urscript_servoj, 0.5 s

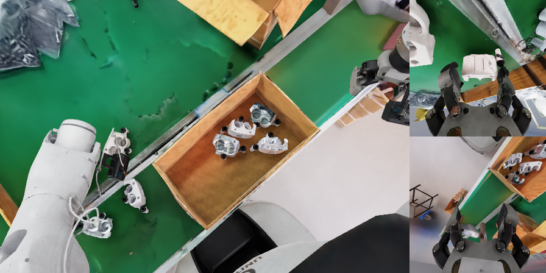R joints 104 -51 -128 -119 -107 -31 -49, 212 -454 292, -11 13 -99, 75 66 0, 89. L joints -5 -92 65 -46 66 -50 7, 518 206 58, 8 28 -96, -70 70 15, 80. Camera 229 -9 958, 18 -13 -98, -60 -80 0
servoj([1.8170, -0.8904, -2.2325, -2.0800, -1.8729, -0.5450, -0.8513]) # right
rq_move(67) # right
servoj([-0.0920, -1.6088, 1.1261, -0.7992, 1.1462, -0.8754, 0.1172]) # left
rq_move(85) # left

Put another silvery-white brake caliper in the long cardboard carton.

servoj([-0.0977, -1.6062, 1.1313, -0.8048, 1.1374, -0.8719, 0.1182]) # left
rq_move(171) # left
